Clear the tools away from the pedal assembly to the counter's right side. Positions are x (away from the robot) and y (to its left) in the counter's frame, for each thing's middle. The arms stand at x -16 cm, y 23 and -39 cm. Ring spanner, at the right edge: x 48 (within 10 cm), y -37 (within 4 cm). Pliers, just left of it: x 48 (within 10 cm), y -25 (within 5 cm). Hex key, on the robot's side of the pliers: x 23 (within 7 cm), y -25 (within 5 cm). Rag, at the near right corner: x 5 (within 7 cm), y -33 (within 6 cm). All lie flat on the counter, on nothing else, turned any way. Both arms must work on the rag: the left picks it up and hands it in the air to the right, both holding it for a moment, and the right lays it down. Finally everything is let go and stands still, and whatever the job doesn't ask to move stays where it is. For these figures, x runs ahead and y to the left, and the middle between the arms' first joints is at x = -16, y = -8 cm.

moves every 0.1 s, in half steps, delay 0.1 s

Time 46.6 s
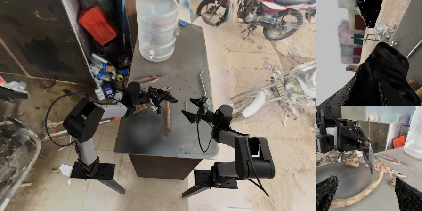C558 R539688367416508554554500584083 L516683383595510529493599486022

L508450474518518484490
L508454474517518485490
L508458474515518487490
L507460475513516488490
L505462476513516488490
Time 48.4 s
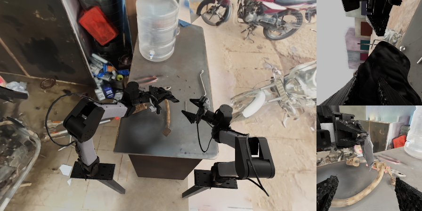C558 R539688367416509554554501584083 L517678381597503523499600494022

L501488494
L501488494
L501490494
L501490494
L501490494
L501490494
L501490494
L501490494
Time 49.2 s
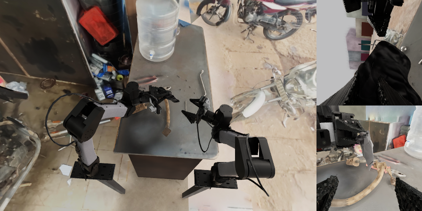C558 R539688367416509554554501584083 L517678380597502522499600494022

L499492496
L500494497
L500494497
L499494498
L499494498
L499494498
L499494498
L499494498
L499494498
L499494498
L499494498
L499494498
L499496498
R482496509500502500500 L499496498
R463494517499506498500 L499496498
R450494527499506498500 L499496498
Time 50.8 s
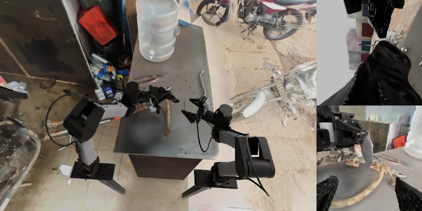C558 R537688368416508553553500585083 L517677380598501522500600494022

R454498532499510498500 L499496498
R472506530496512498500 L499496498
R481508529497512500500 L499496498
R485504526497510500500 L499496498
R481504524497508500500 L499496498
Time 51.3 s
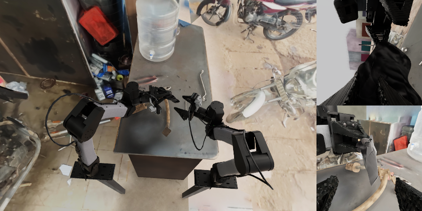C558 R529687372416509554554500584083 L517677380598501522500600494022

R484500519500506500500 L499496498
R485500516 L500496500
R487502517
R486500515
R485498513
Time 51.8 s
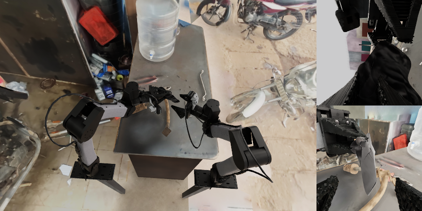C558 R526688375417510555555501583083 L517677380598501522500600494022

R488498511
R492496509503504500460
R498496507503504500460
R498494504503504500460
R498496504503504500460
